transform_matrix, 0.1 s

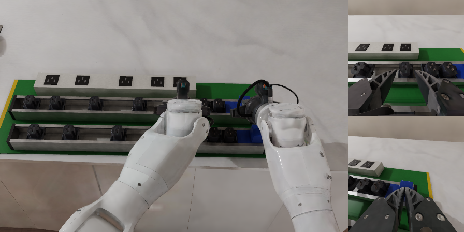R 656 -234 89, 79 13 -60, 15 -99 -1, 0. L 649 -46 75, 74 -1 -67, -3 -100 -1, 41. Camera -4 -1 884, 61 -2 -79, -2 -100 2
right matrix: 0.593 0.154 0.790 0.656 0.086 -0.988 0.128 -0.234 0.800 -0.008 -0.599 0.089; gripper: 0.000
left matrix: 0.667 -0.029 0.745 0.649 -0.028 -1.000 -0.014 -0.046 0.745 -0.012 -0.667 0.075; gripper: 0.041

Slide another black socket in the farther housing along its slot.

right matrix: 0.627 0.153 0.763 0.645 0.094 -0.988 0.121 -0.235 0.773 -0.004 -0.634 0.066
left matrix: 0.666 -0.028 0.745 0.631 -0.023 -1.000 -0.017 -0.025 0.745 -0.006 -0.667 0.087; gripper: 0.040
